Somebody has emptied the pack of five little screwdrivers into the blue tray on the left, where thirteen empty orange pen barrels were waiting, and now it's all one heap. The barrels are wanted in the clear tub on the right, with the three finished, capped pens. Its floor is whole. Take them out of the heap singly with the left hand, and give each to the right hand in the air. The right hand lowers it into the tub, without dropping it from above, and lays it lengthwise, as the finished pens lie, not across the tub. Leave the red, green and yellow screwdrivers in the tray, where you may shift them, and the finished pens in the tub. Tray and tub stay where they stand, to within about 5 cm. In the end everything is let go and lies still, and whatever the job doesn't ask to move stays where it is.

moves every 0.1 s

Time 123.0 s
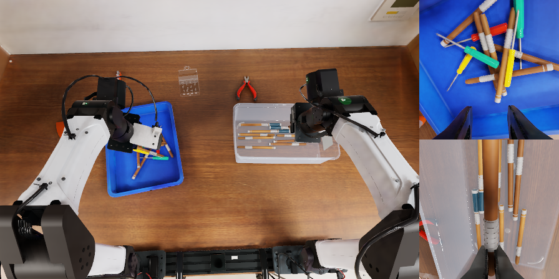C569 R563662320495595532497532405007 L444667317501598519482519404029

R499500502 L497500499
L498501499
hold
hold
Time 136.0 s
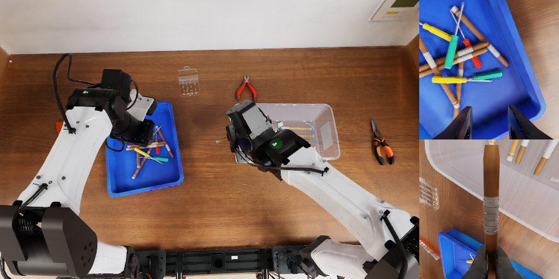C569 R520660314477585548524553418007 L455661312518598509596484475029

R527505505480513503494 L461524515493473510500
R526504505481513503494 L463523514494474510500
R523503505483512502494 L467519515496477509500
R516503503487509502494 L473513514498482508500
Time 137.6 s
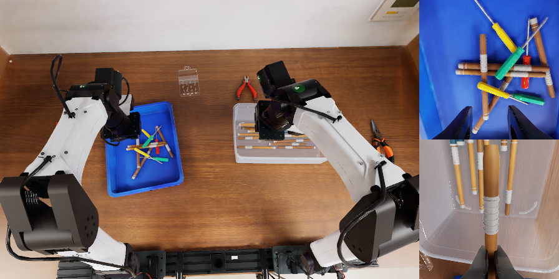C569 R538661318487597520498520402007 L442670318503600506599497510029

R500502495497501502494 L496501503
R500503495497501501494 L498500502
R500503495497501501494
R500502496497500501494
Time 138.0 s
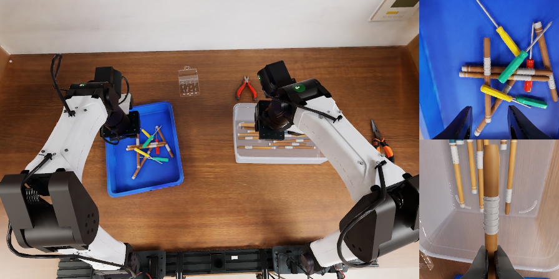C569 R538661318487597519497519402007 L441670319502600506599498511029

R500502497
R500502499
R499500500
hold
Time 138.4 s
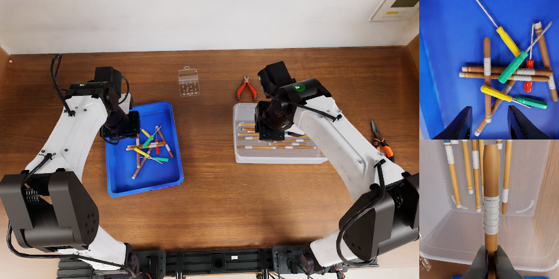C569 R538662317486597517497517402007 L441670319502600507599498511029

hold
R501515499496500498494
R501530498491500497494
R501532496490500496494
R502531495490500496494 L499512508501500500494
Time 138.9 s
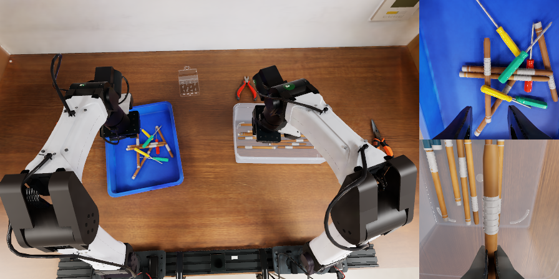C569 R538670317489599508497508400007 L441670319502600507599498511028

R502528495492500497494 L498525517501499500494
R503530494491500496494 L497534522
R502522494493500497494 L498526514500499501500
R503522493493500497494 L499522507499500501500
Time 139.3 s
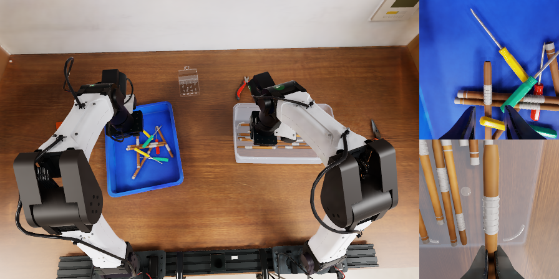C569 R538678315492600499497499400007 L441680325501600506599498512024

R503522493493500497494 L500519503498500500500
R503524493493500497494 L501523500496500500500
R503522493493500497494 L501523499496500500500
R503517494495500498494 L501517500497500500500
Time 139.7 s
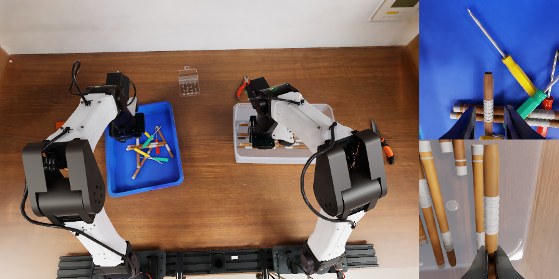C569 R539685314494599492497491400007 L440686325501600502599498512024

R502514495496500498494 L501514498
R502512495497500498494 L501512498498500500500
R502511495497500498494 L501511497497500500500
R502511495497500498494 L501512495496500500500
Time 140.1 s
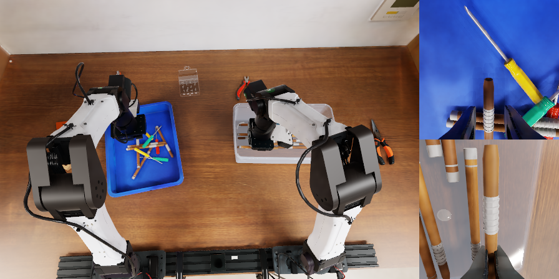C569 R539688313495599488497488401007 L441689325501600499599499512024

R502512495496500498494 L501512495497500500500
R502511495497500498494 L501509496
R502507496 L501506497
R501503498 L501506497
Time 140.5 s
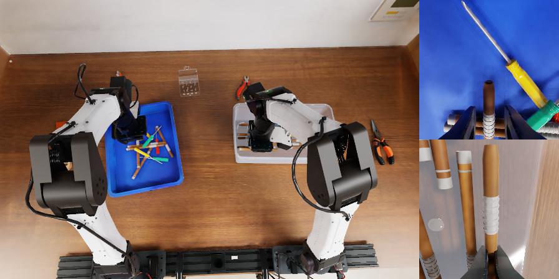C569 R540690312496599485497485401007 L441691324501600498599499512024

R501503498 L501506496
R501503498 L501505496
R501503498 L501505496
R501503498 L501505496
R501502497 L501505495
R502502497 L501505495
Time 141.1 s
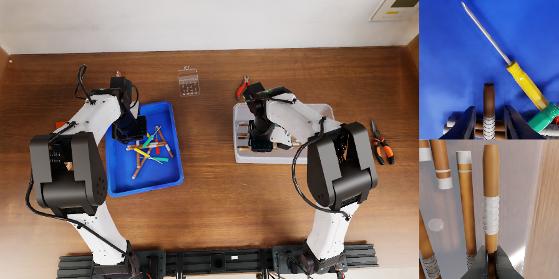C569 R540690312496599485497485401007 L441691324501600498599499512024

R502502497 L501504496
R502502497 L501502498
R502502497 L501501499
R502502498
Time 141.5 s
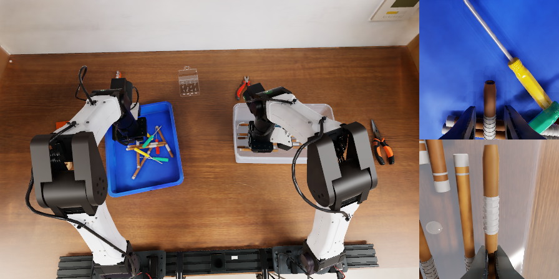C569 R540691311497599485497485401007 L440692323501600497599499512024

hold
hold
hold
R500500499500500500514 L500500500499500500477
R500500500500500500512 L500500500499500500477
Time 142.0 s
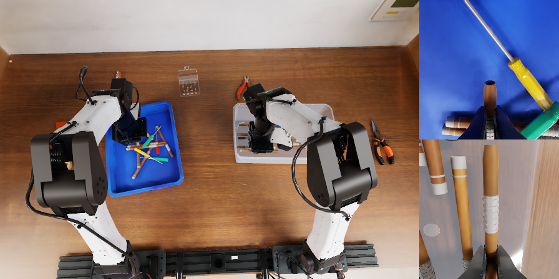C569 R540691311497599485497485401009 L440692323501600497599499512007

R500500500500500500508 L500499500499500500494
L500499501500500500494
L500499502500500500494
hold
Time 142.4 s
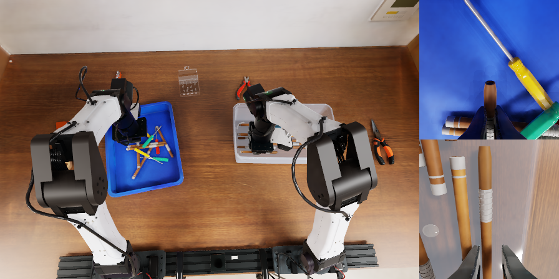C569 R540691311497599485497484401018 L440692323501600497599499512007

R499496502501500501500 L500496502503500500494
R499493503502500501500 L500494501506500501494
R497482506506500503500 L500486498513500502494
R496472509509499504500 L500479494519500503494
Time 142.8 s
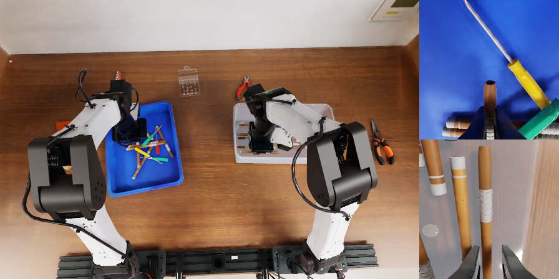C569 R540691311497599485497485401018 L440691324501600505599499512007

R495458512513499505500 L500472492522500503494
R495448513517499506500 L500468491523500504494
R495443513519499507500 L501465492524500504494
R496443509518499507500 L502465492525501504494
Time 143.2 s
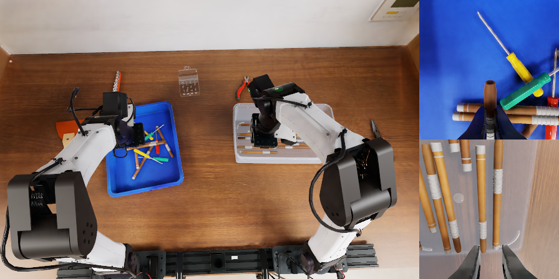C569 R539680314493600497497497400018 L440685323498596527599499513007

R494449506517498506500 L503466492524501504494
R493454503517497506500 L503468492524501504494
R490462500516495505500 L501471504518501503494
R486467496516493504500 L499475514513501502494
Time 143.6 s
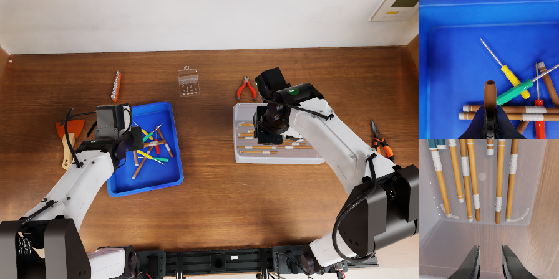C569 R538667316488598514497514401018 L440677323495586551599499513007

R481475492516490503505 L498478528508501502494
R480481490515488502505 L496476538506501502494
R487485492511491501500 L497479533504501501494
R487486492511490501500 L497477529505501501494
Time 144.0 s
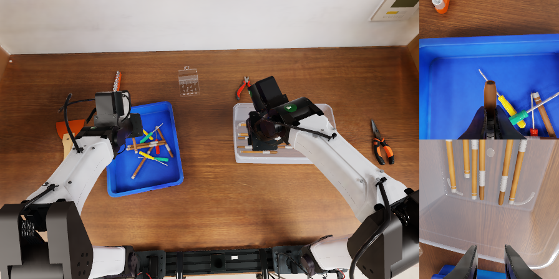C569 R532664314484595526506527404022 L439672333494584554599499513007

R484485492513489501500 L497473529505502501494
R480484488515486501505 L507469521504507500494
R479483488516486501505 L517468508502511499494
R480484488516486500505 L530475495498517498494
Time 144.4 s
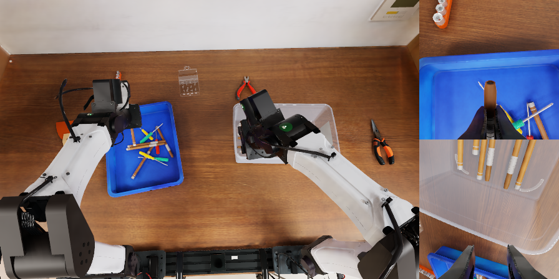C569 R525663311479591536516540410027 L440668336495586551600500510007

R480484488515486500500 L539476492496522496494
R481484488515487500500 L547475491496525495494
R481484489516487500500 L549474492497526494494
R481485489516487500506 L550477491496527493494
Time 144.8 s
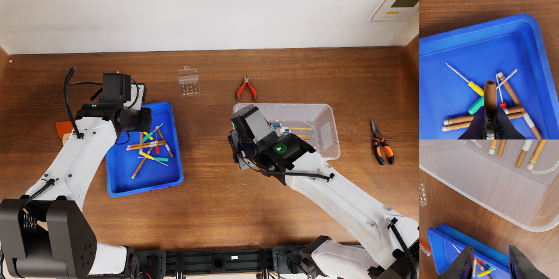C569 R518661308473585546526552419030 L451666330508592540599496489007

R481485489516486500506 L549479490495527493494
R481485488516486500505 L549482490494527493494
R481485488516487500500 L550485489493527492494
R481485488516487500500 L550485488494526492494
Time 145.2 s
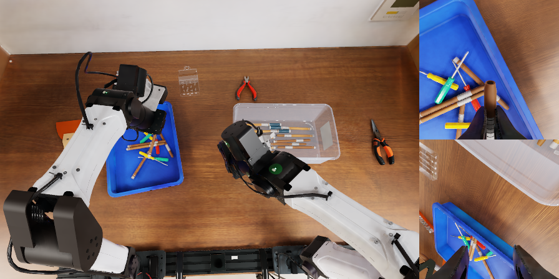C569 R511660305465577553535563431036 L464663324520595523594489467007

R482485489516487500500 L550485487494526491494
R482485488516487500505 L550485486493526491494
R482484488516487499505 L549485487493526491494
R482485488516487499505 L548486487493525491494
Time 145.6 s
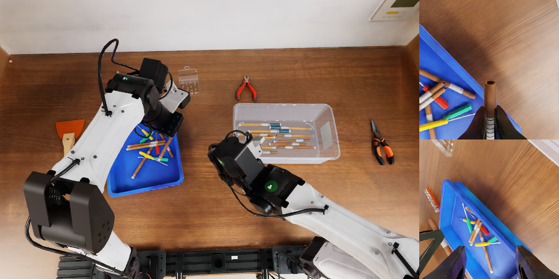C569 R504658302458569559543572446041 L477661318527596504583479448007

R484485490515488500500 L545486488494523491494
R489486492512490499500 L537486491497519491494
R492487493510492499500 L532487493498516491494
R492486494509493500500 L527487492498514492494
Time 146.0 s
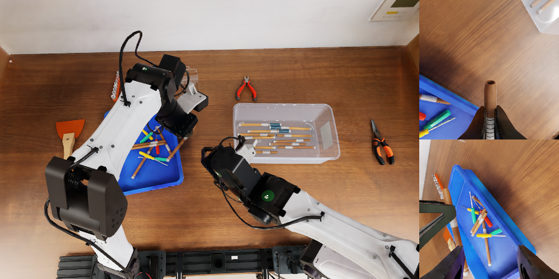C569 R500658300453564561547576456042 L486660315530595491572471437007

R493486495509494501500 L526488493498512492494
R494487496508495501500 L523489494498511493494
R495487496507495501500 L521490495499509493494
R496487496506496501500 L518490496500508493494
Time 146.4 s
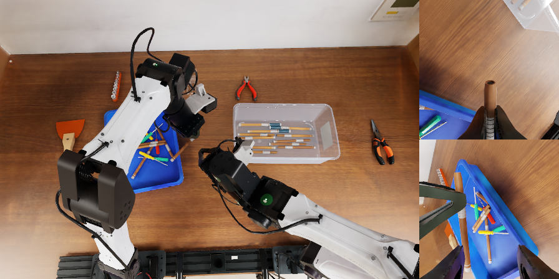C569 R498657299451562562549578461042 L491660313531594485566467433007

R496487496506496501500 L517490495499507493494
R496487497506496501500 L517489495499507494494
R496487497506496501500 L518490495499508494494
R497487497505496501500 L517491496500507494494
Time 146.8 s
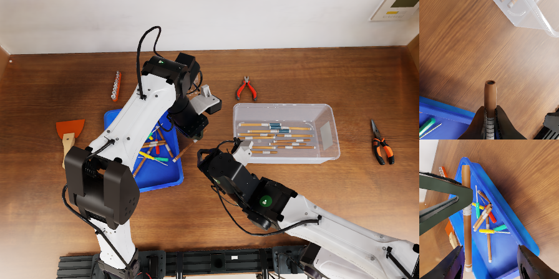C569 R497657299451560562550579463042 L493659312531593480563465430007

R497487497505497501500 L514491497501505494494
R498487497505497501500 L511491498501504494494
R498488497504497501500 L509490498501503494494
R498488498504497502500 L509491498501503494494
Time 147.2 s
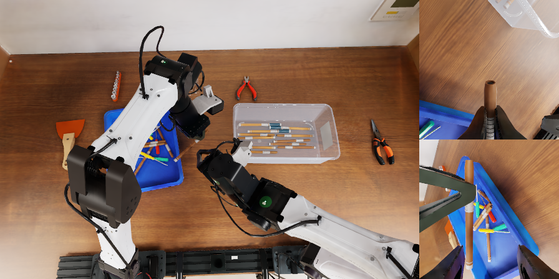C569 R497657299450560563550579464042 L494659312531593480561464429007

R498487498504497502500 L509491498501503495494
R498490498503498501500 L508492498501502496494
R499494498 L505494499501501497494
R499498499 L503496499
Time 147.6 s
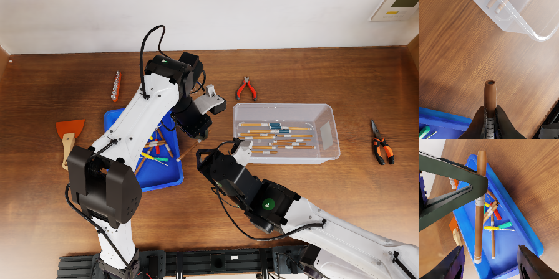C569 R496654298448558563550580467042 L496658311534592479558462428007

L501497500
L500497500
L499497500
L499497500
L499497500
L499498500
L499498500
L499498500
L499498500
L499498500
L499498500
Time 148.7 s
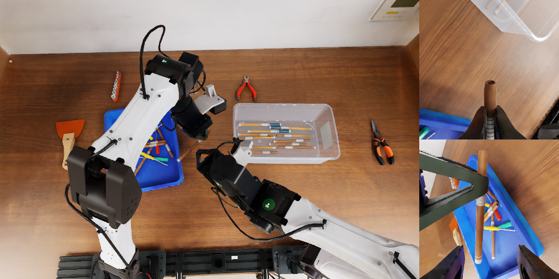C569 R496654298448558563550580468042 L496658311535591479558461428007

L499498500
hold
hold
hold
R494501508500500504500
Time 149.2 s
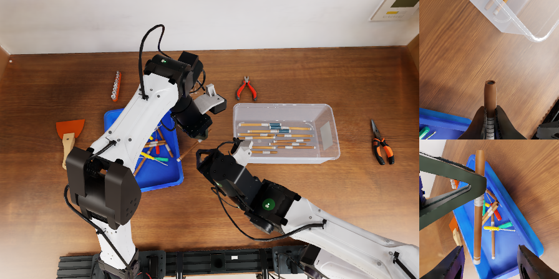C569 R496654299448557564550581468042 L496657311535591479558462428007

R489502515500501508500
R487507517499501508500
R491516513496500505500
R493516511497500503500
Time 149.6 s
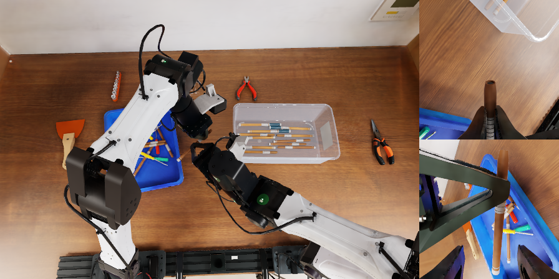C569 R492653303444550565543586471042 L496657311535591479558462428007

R493515509497500503500
R494516508497500501500
R496516508497501501500
R496514508
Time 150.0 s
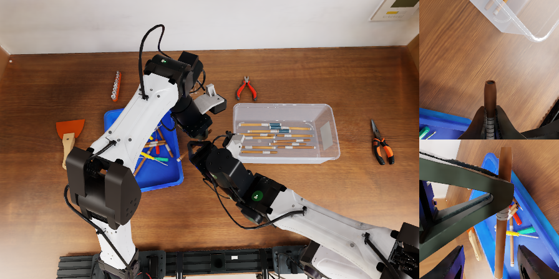C569 R490655305443549566541586471042 L496657311535591479558462428007

R496514509498501502500
R496513508
R498512506
R500511504
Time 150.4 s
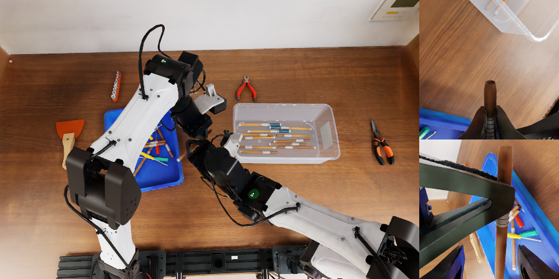C569 R489656306443548566540587471042 L496657311535591479558462428007

R500509504
R500509504
R500509504
R500508503
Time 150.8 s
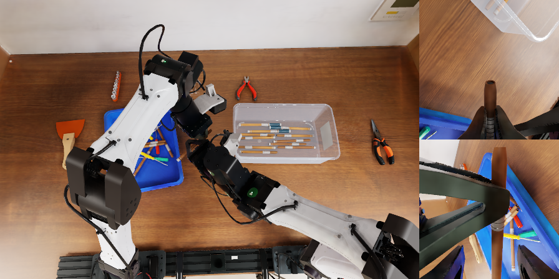C569 R489657307442549565539587470042 L496657311535592480558462428007

R501504502
R501502501
hold
hold
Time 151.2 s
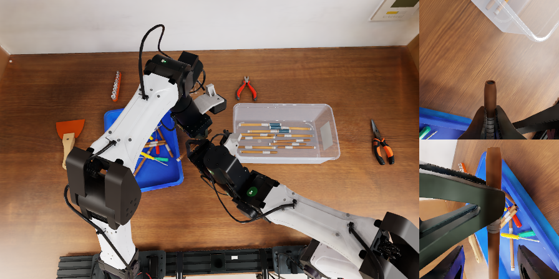C569 R488658307442549565539587469042 L496657311534592480558462428007

R500502502502503498500
R499504503503506497500
R499503503503506497500
R501499503503505498500
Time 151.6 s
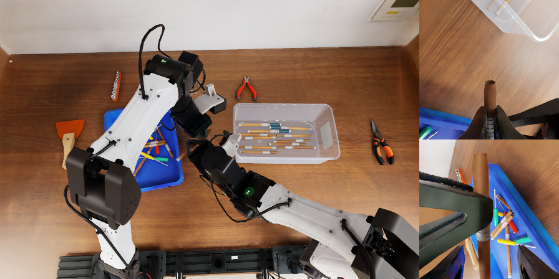C569 R489660308446550567540586468042 L496657312534592480558463428007

R499495502503503500500
R498494501503502500500
R498495501
R499495501
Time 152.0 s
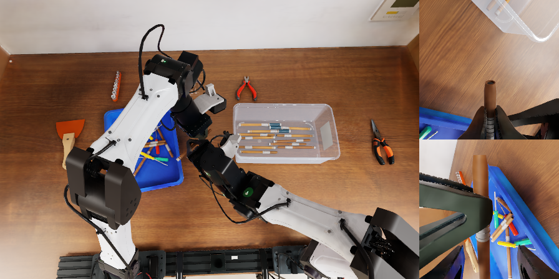C569 R489660308447550569540586468042 L496657312534592480558463428007

R499495501
R499495500
R498496500
R498496500
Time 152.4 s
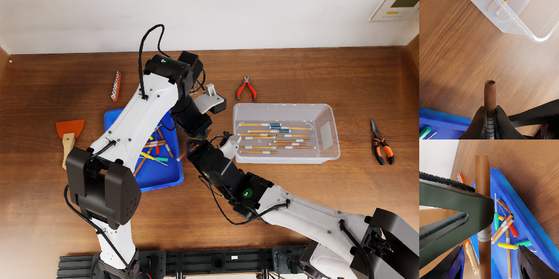C569 R489660308448549570540586469042 L496657312535592480558462428007

R498496500
R498497500
R499497500
R499497501
R498497500
R499497500
R499497501
R499497501
R499497500
R499497500
R499497500500499501460
R498497500500499501460
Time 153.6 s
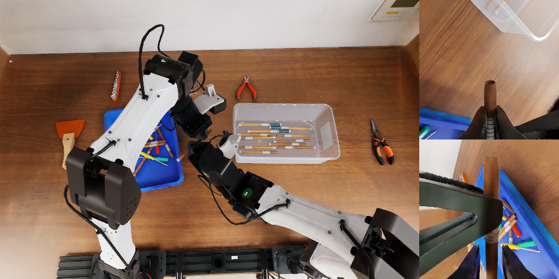C569 R489659308448549570539587469013 L496657311535592479558462428007

R500500499499499500482
R500501499499499500494
R500501499499499500494
R500501498499499500494
L500501500500500500518
L500501500500500500518
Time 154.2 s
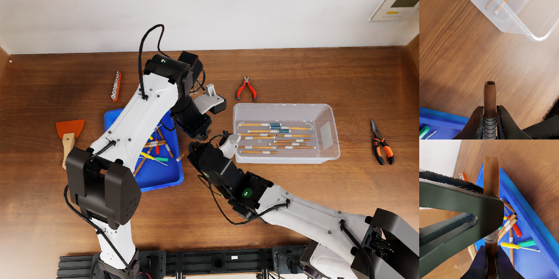C569 R488659308447549569539587469007 L496657311535591479558462428018

L500501500500500500513
hold
R502501500
hold
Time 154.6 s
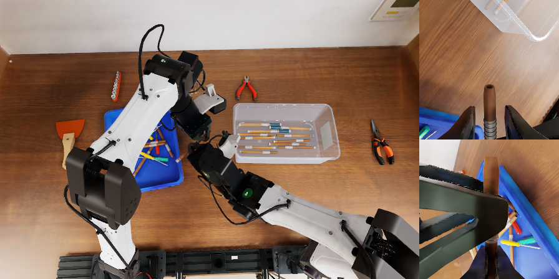C569 R488659308446549569539587469007 L496657311535591479558462428024

L497494501502499500500
L494487502504498499500
R505501501499502500494 L488482504506493499500
R510501502497503499494 L484479505508489499500
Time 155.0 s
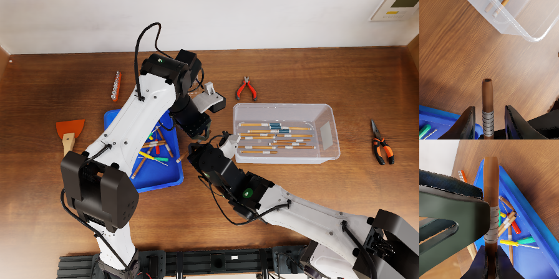C569 R489659307447550568540586468007 L495654312537592484559464428024

R523502504492507498494 L479489505505482501500
R534501508489510499494 L477502503502478503500
R538497510487512501494 L477513501498476504500
R538496510486512501494 L476516501497474506500
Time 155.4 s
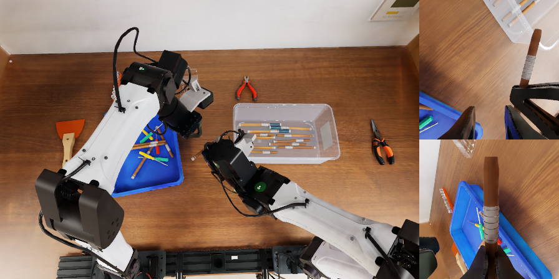C569 R502661308458562566541578453007 L491653313539592495572466440024

R525497507490509502494 L480511501498480505500
R524498507490509502494 L480509501498480506500
R530501506488510501494 L478510502499478506500
R525500506490508501494 L481509502499481505500
